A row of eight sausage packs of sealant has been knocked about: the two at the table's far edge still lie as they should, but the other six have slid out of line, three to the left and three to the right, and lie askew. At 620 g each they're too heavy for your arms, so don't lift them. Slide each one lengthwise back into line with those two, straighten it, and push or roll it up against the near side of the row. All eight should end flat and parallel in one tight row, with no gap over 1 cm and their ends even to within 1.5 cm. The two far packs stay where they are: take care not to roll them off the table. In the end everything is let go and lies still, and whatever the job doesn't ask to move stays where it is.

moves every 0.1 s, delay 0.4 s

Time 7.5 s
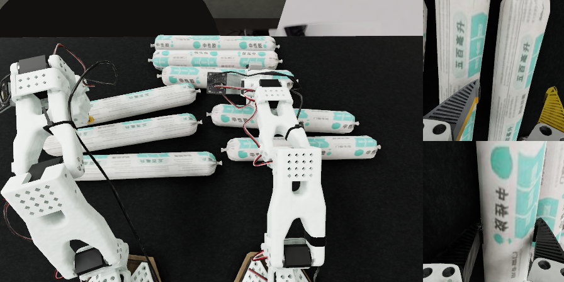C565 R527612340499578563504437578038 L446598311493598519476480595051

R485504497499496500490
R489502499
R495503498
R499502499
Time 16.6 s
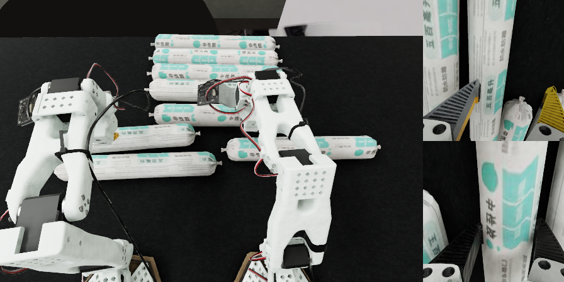C565 R523612315500599514502486599038 L460596302496598520492480598050

R490505496498497500490 L486498496500495500500
R490505497498497500490 L485499495500495500500
R490505497 L485500495499494500500
R490505496498498500490 L486500495499495500500
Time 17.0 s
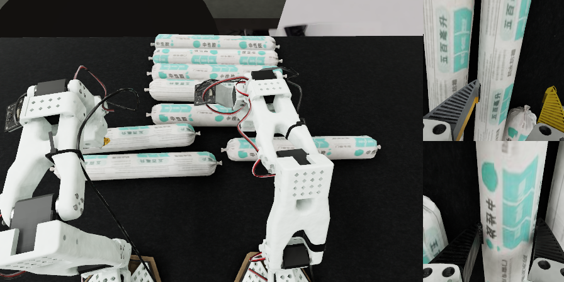C565 R522612315500599514502486599037 L456597300496599516490483598050

R493504497 L488498497501496500500
R496503498 L490498498501496500500
R498503498 L491498498501496500500
R499503498 L491498498501496500500
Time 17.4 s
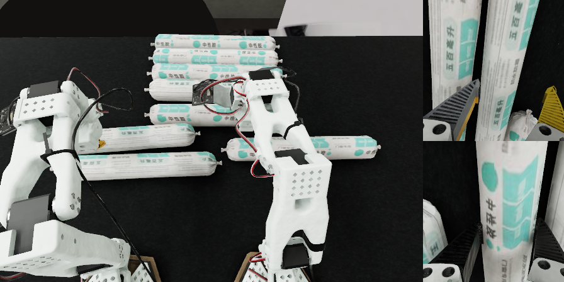C565 R521612315499599514501486599037 L454597299496599514487485598050

R498502499 L491498499501496500500
R499502499 L491498499501496500500
R499502499 L494499499
L496499500
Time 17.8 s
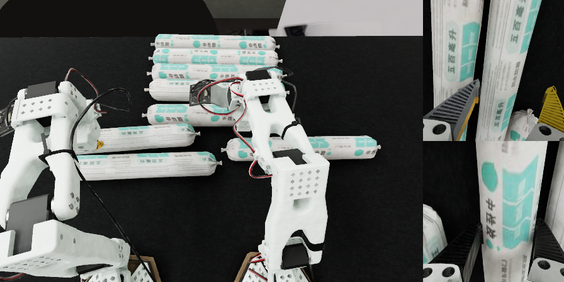C565 R520612315499599514501486599037 L454597298496599514487486598050

L498499500
hold
hold
hold
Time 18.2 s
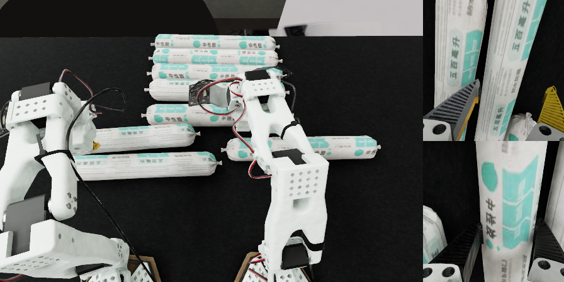C565 R520612315499599514501486599037 L452597298495599514484486598050

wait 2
R501497499503500500514 L497504499496503499500
R502493498506500501509 L495507498492507498500
R503484496510502502507 L495514499491507497500
R505473499516504503500 L495518500492506497500
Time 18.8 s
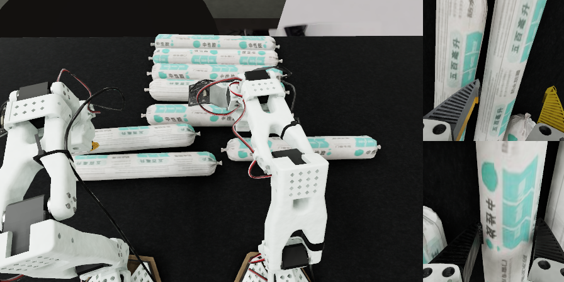C565 R520612315499599514501486599037 L452597298495599514484486598050

R505479511513504503513 L497521501495503498500
R507488524510504502513 L499522503
R508491529508505501509 L500518503
R509493527507505501500 L501514500
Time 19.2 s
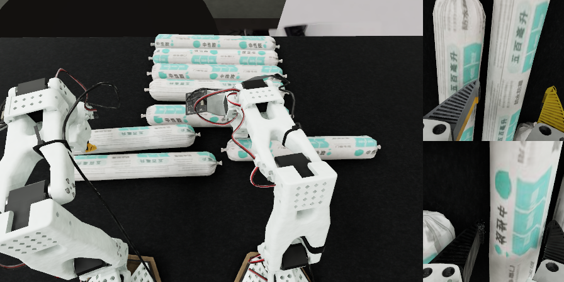C565 R518612312498598519498481598047 L450601298498600504492496600050

R510492520507505501500 L501507501499500500475
R510489515507505501500 L501505501499500499475
R511485503506504501500 L507504503499501500483
R511482494506504501500 L513504503498501499485
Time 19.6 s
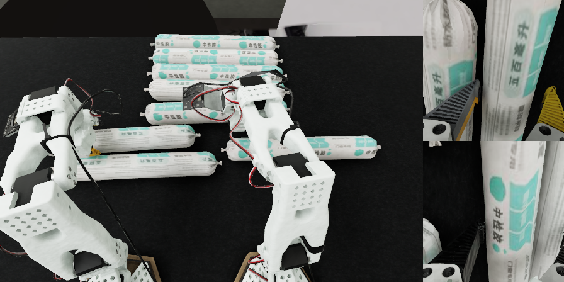C565 R516611317497597525498475597060 L449608299499600501494499600050

R514473491506506501500 L522504506498502499486
R517466494506506501500 L531504511499504500486
R527469492507504499494 L536504509498506500490
R537477486506503497494 L536504504498506500490
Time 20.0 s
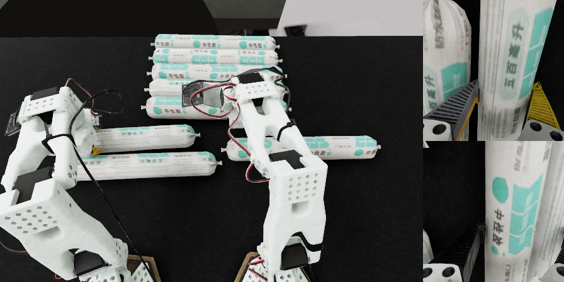C565 R517610316496597525498475597060 L449608300499600502494498600040

R539480485505502496495 L534505502498505500490
R539482486506503496495 L533504500498505500490
R540485486506504496500 L534504498498505500490
R541488484505505495500 L535504497498505500490
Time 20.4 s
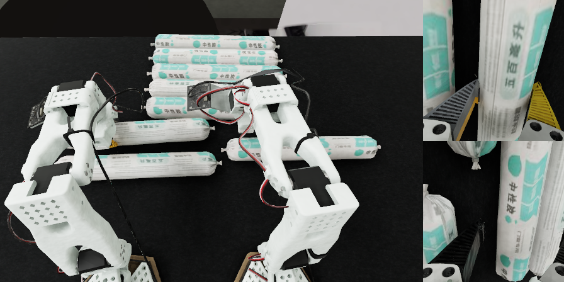C565 R521603311497596527497473596057 L457608304499600504495496600040

R541488485506506495500 L536504497498505500490
R542489484506507494500 L537504497498504500490
R536490488506507495500 L532505497498504500490
R533492489505508495500 L533504496498505500490
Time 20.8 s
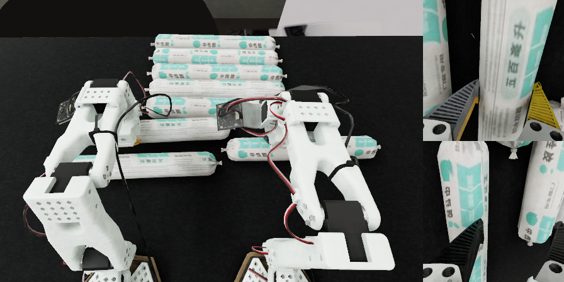C565 R533601303502597526493475597051 L468608305499600504497496600040

R530493489505507495500 L533504495497504501490
R529493490505507495500 L533505495497505501490
R520491496505506496500 L521505495498504501490
R518492497505506497500 L518504494498504501490
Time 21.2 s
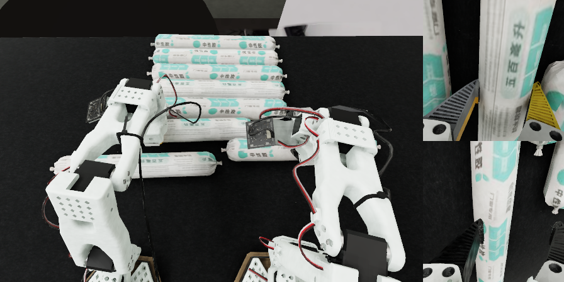C565 R544601296508596525494475597051 L479608305499600505498495600039

R518492496505505496500 L520504494498504501490
R519493495505505496500 L521505494498504501490
R517492496505506496500 L518505494498504501490
R516492497505505497500 L516505494497504501490
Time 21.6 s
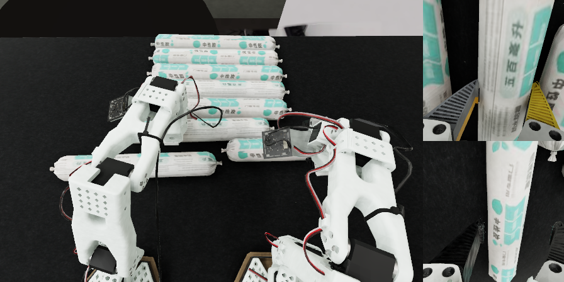C565 R550601293511596524497476597051 L486608306499600505499495600039

R515492498505505496500 L515505494497504501490
R514493497505505497500 L516505494498504501490
R515493497505505496500 L516505493498503501490
R514492498505505496500 L515505493498503501490
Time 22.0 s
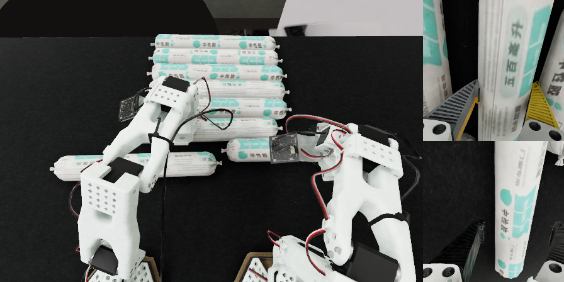C565 R553602291513596523498477597051 L491608306499600505500495600039

R512491500505504496500 L512505493498504501490
R511491500505504497500 L509505494497504501490
R511491500505504497500 L509505494497503501490
R510491500505504497500 L509505493498503501490
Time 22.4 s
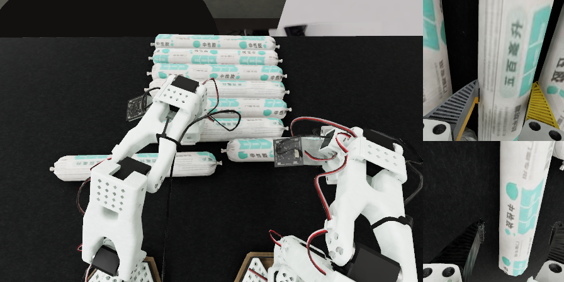C565 R554602290514596523499477597051 L494608306500600505500495600039

R511491500505504497500 L508505493498504501490
R507494501504503498500 L508505493498504501490
R504496501503502499500 L507505493498503501490
R503497501 L505504495498502501490
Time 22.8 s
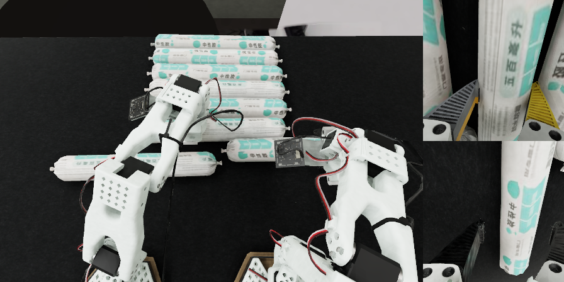C565 R556602289515596524500476597051 L494608306499600504500496600039

R502498500 L503503496
L502503497
L502503498
L501502498
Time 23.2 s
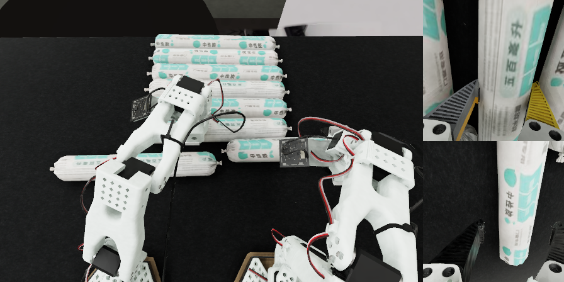C565 R557601289517595526501474596051 L496608306500600505500495600039

L501502498
L501501498
L501502499
L501502499
L500502498
hold
L498497499504500498514
L497493498508500496507
R500505503500499500500 L496489496509500496505
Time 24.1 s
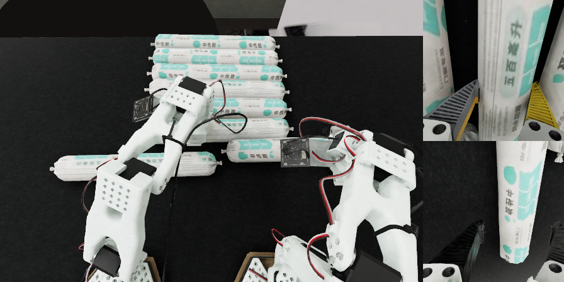C565 R557601289517595526501473596051 L496608306500600505500495600039

R502510506500498500500 L495482502513498494500
R503518508 L495480505515497493500
R503524510 L494479505515496493500
R502526509498498501500 L492486517512495494516
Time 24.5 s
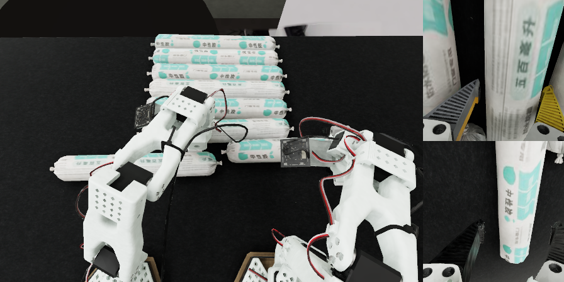C565 R558600290518594528501472596051 L497609302502600509504491600048

R502525509 L491493529510495496517
R501518507 L490494534510495497512
R500513505 L489490534511494496500
R500507504499499500474 L487488528510492496500
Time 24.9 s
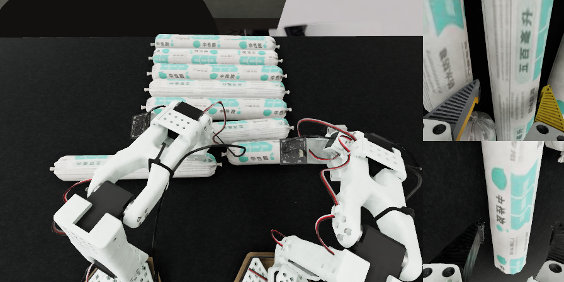C565 R560607293518594528501471596051 L498605300508598520506480598049

R499503504499499500474 L486485523509492496500
R493502501499499501483 L486481513508493496500
R488503497499499502487 L486478505508493496500
R482503494499497502488 L483469501508493496500
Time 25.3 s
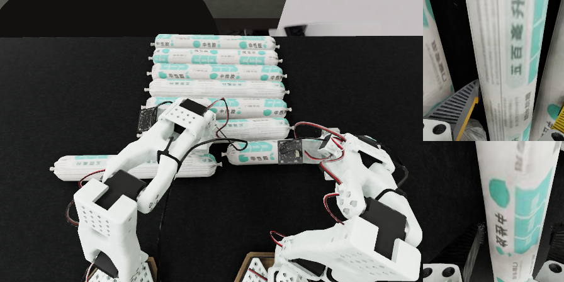C565 R561613296518595527501472596047 L500608304508597521510478597063

R475503489499496503489 L482465499507493497500
R471503492499496503489 L475469495508494498490
R469503495499496504490 L467476489507495499490
R470503497500496504490 L464480489507495500493
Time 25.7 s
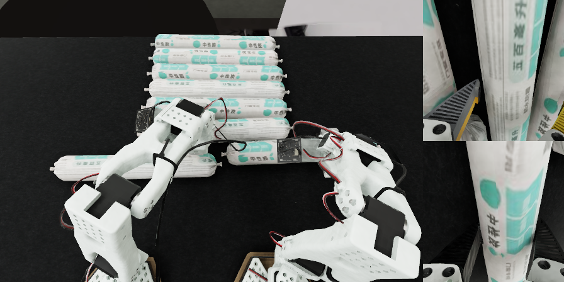C565 R560612296518594529500470595037 L499606304510597524509475596063

R466503498499495505490 L465483489507495500494
R462503498499494506490 L463486487507493501495
R468503498499494504490 L469488491507492500500
R466502499499494505490 L470490492507491500500
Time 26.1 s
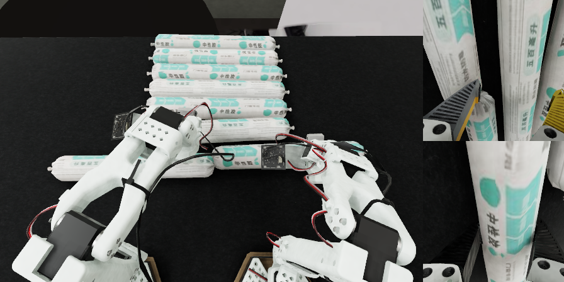C565 R551612294515594532502468595037 L492598296510596527511472595054

R463502497499495506490 L467491489507491501500
R471502497499494504490 L474491495507491500500
R473503497498494503490 L479492498507491500500
R474503497498496504490 L479493497507491500500
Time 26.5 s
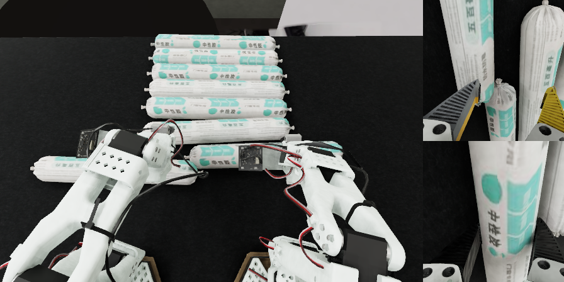C565 R541613294509594533502467594037 L484596289507596528512471595050

R473502497498496504490 L479493497507490500500
R483502497498497502490 L484492500506491500500
R485502498499496502490 L485492501507492500500
R485502498499496502490 L484493501507492500500
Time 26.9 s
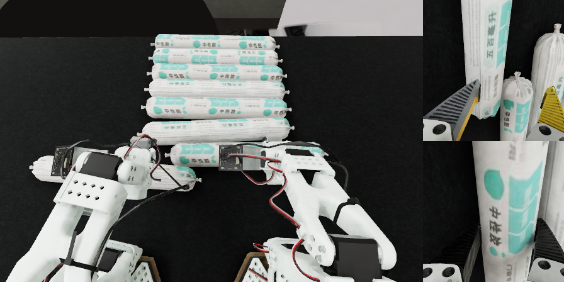C565 R532613294502594533501467594037 L477597284504595529510470595050

R484502498499496502490 L485493502507491500500
R485502498498497502490 L486493502506492500500
R486503497498497501490 L487493502506492500500
R487503496497496501490 L488493502507492500500
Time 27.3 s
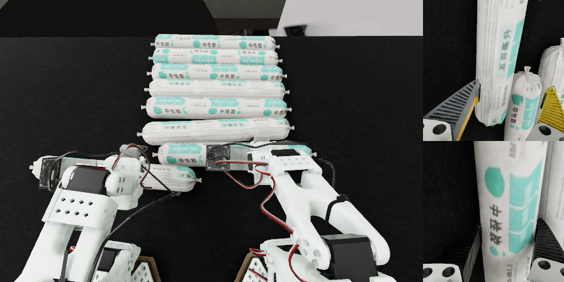C565 R526613294498594533502467594038 L473597281502595530507470595050

R487503497498496501490 L488493502507492500500
R486503497498496501490 L487493502506492500500
R489503496498496501490 L488493504506493500500
R492503496498497500490 L490492505506493500500
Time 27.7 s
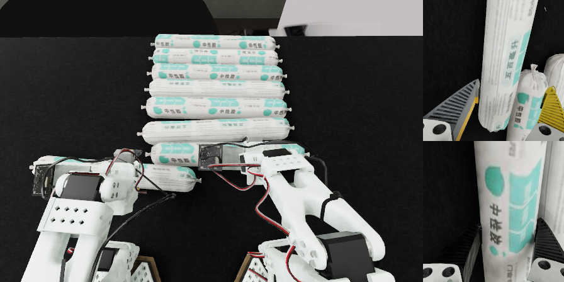C565 R523613294497594533502467594038 L472598279501595530505470595050

R493503497498497500490 L491492506507493500500
R493502497498497500490 L491492506507493500500
R493503496498497500490 L491492506507493500500
R493503496498497500490 L491492505506493500500
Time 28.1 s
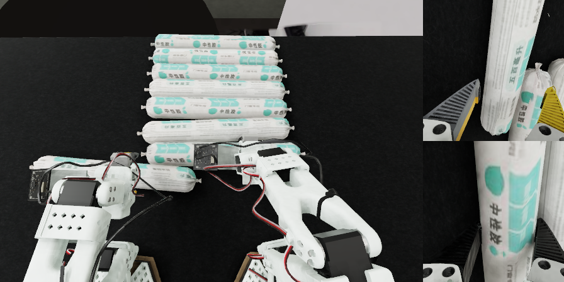C565 R521613294495594533502467595037 L471598278500595530504470595050

R495502497499497500490 L493494504505495500500
R497501498 L496496503503497500500
R498501499 L498497502
R498501499 L498498501
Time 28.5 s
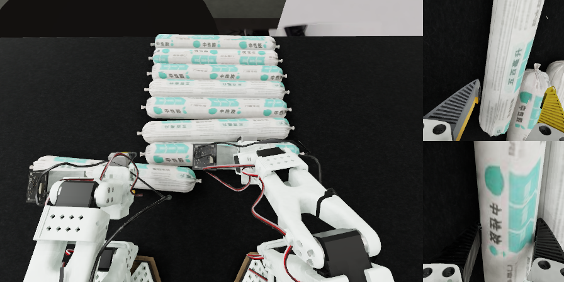C565 R521613294495594533502467595037 L470598279500595531502469595050

hold
hold
hold
hold
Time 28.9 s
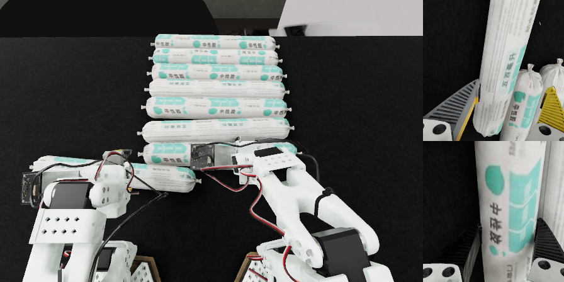C565 R520613294494594533501467595037 L469597279499594534499466594050

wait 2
R501497498500500500514 L496500497500502502500
R502494496501501500509 L491500495500503504500
R502486497504502502507 L485505494499504506500
R505477501507505503500 L482510494498506508500
R505483512506505502510 L488518500499503505500
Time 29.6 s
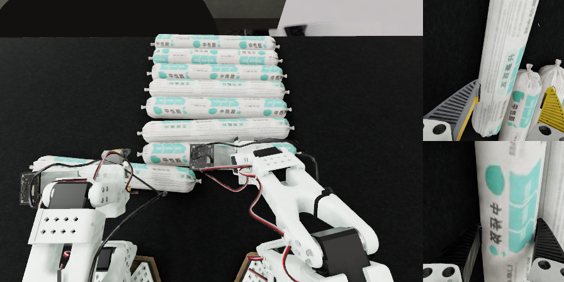C565 R519613294494594532501468595039 L468596279498594535500465594050

R506492523504505501509 L494523508
R507496526503506500506 L498525508
R507497525503506501500 L499523508
R508495520504506501500 L500518505
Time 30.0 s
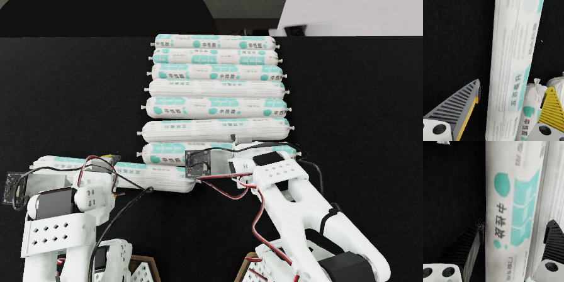C565 R517609292492593535497464593048 L463598278493594534510466594050

R509493516505506501500 L501513503
R509487507507506502500 L501507502498501499475
R509483498507505502500 L501503502499501500475
R513476496506507502500 L507501500499501498483
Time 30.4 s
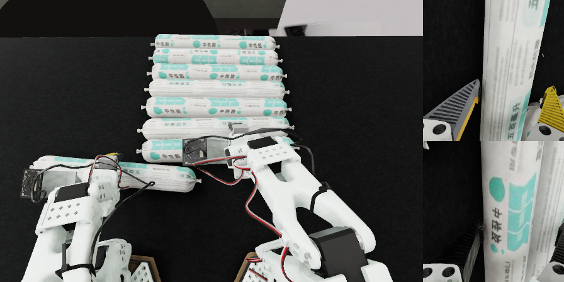C565 R517610296493595530496470595056 L461607282492593535510466593050

R515473497505508501500 L512501499499501497485
R527477495503507498500 L518502497499502496485
R538480494503507495500 L523502496500504495486
R537485494503507495500 L522501496500505496490
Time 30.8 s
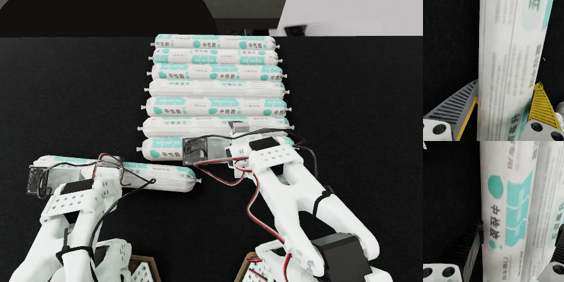C565 R517605296492593536497464593056 L461609283492593535510466593040

R538489493502508494500 L524501496499504495490
R541491492500508493500 L528501497499503494490
R540491492501509494500 L528502496498504494490
R540491491500510494500 L528501497498504494490
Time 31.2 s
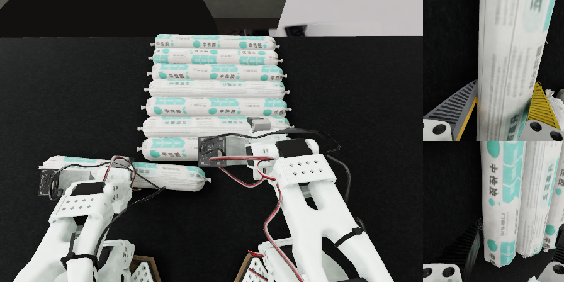C565 R525599293497593537498463593056 L467609283497593536509464593040

R543491490499510493500 L529501497498503494490
R542491491500510493500 L528502496497503495490
R541493490499510494500 L527502497496503495490
R542494488497509494500 L529502497496503495490
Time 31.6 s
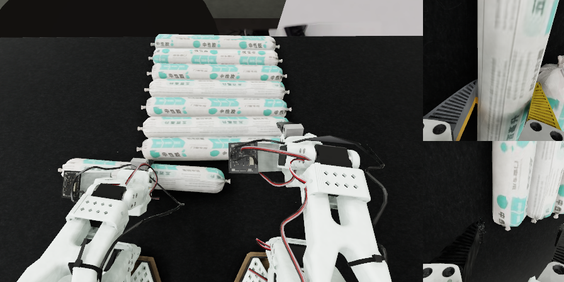C565 R539598288508594533499467594056 L477609282506593535507464593040

R541496488497509495500 L528502496497503496490
R541497487497508495500 L528502496497503496490
R539497487496506495500 L526502496496502497490
R536497488497506496500 L524502495496503498490
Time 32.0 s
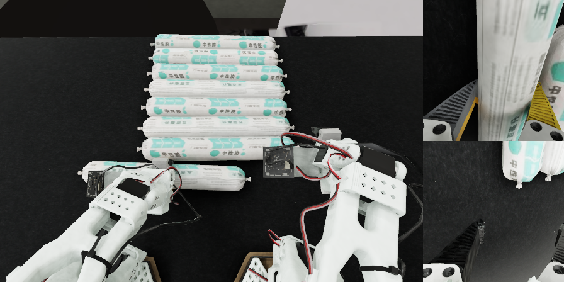C565 R553595285518594530501469595056 L487609282513594532505467594040

R525497491499506497500 L516503495497503499490
R522497491500505497500 L514503495498502499490
R523497491499504497500 L514502495498502499490
R522498490499505498500 L514503494497502500490
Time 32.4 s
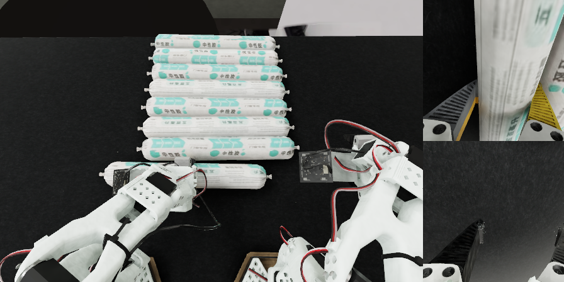C565 R564595282523594524501475597056 L495609283517594530504469595040

R519498491500504497500 L512503495498502500490
R517498492500504497500 L510502495
R513497493500505498500 L507503495
R513496493501504498500 L508503495498502500490
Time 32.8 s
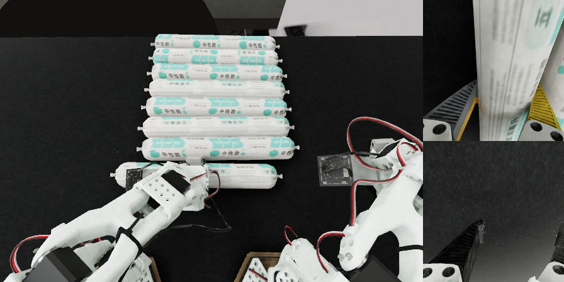C565 R570596280524595521501478598056 L500609283520594528503471596040

R515497492500504497500 L509503495
R516498491500504498500 L509503494498502500490
R515498492500504498500 L509503494498502500490
R512497493501505498500 L507503495498502501490
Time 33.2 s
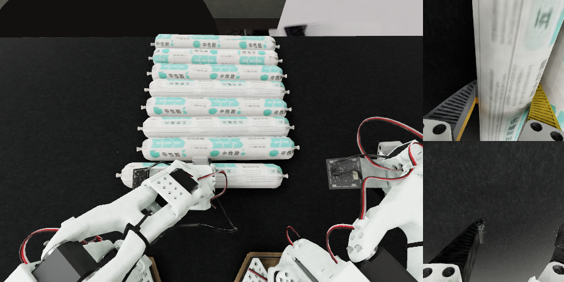C565 R573596280524595519500480598056 L502609283521594528503471596040

R510497493501505498500 L504503495498502501490
R509496493501505498500 L503503495
R509496494502505498500 L503503494
R509496494502505498500 L503503494498502501490
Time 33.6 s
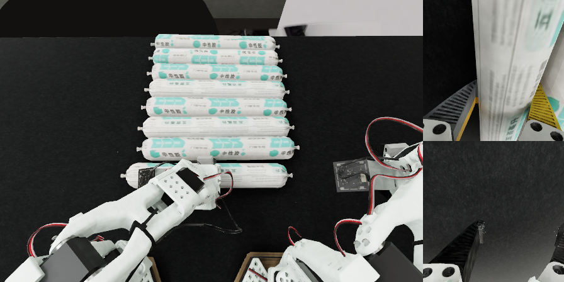C565 R575597279525595518499482598056 L504609283522594527502472596040

R509496494502504498500 L503503494
R506497496501503498500 L502502496
R503498498 L501502497
R502498499 L501501498
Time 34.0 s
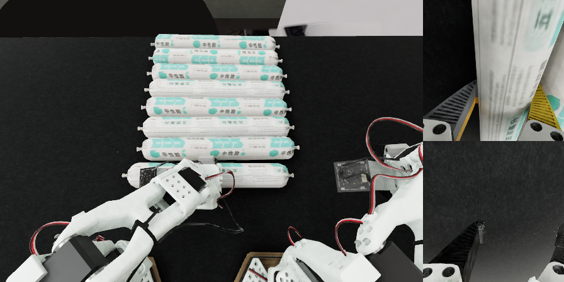C565 R576597278525595517500482598056 L505609283522594527503472596040

L500501498
hold
hold
hold
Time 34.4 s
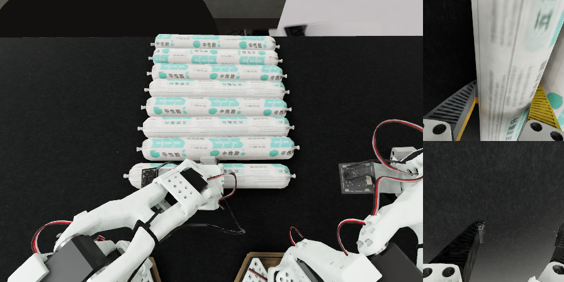C565 R577597277526595517502482598056 L505609283522594527503472596040

L503501499
L506501499
L505500499
L505500501500500500490
L506500501
L504500501
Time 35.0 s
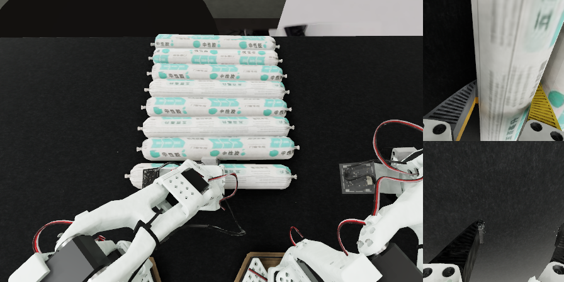C565 R577597277526595517503482598056 L506609282523594526504472596040

hold
hold
L500500502
L500500502
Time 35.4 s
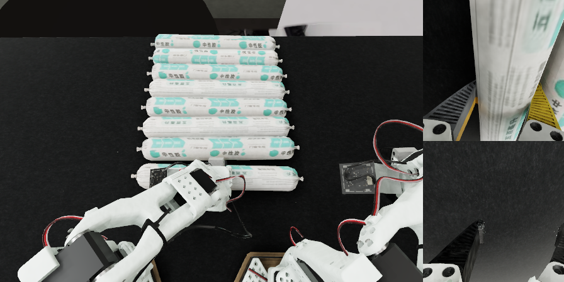C565 R577597277526595517503482598056 L509609282524594526505472596040

hold
hold
L498497500500499499514
L496494499501499498507
L498484498503498496506
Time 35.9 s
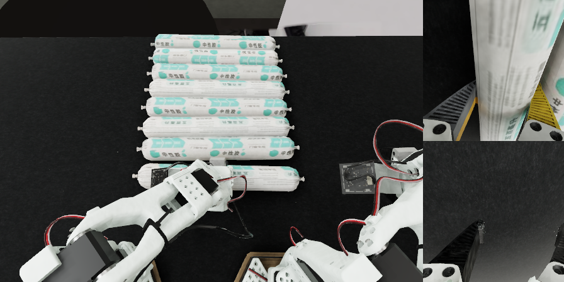C565 R577597277526595517503482598056 L509609282524594526505472596040

L501473501504497494500
L501482512505497496518
L500493524506497498518
L498499527505497500513
